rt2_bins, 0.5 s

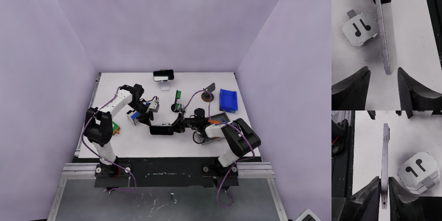R 222 -22 103, 8 98 -17, 88 -15 -45, 10. L 250 89 131, -31 -70 -64, -95 25 19, 37. Camera -173 11 951, 52 -1 -85, -1 -100 0

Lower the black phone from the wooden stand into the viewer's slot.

0 128 128 128 127 129 128 255 128 128 127 128 128 126 143
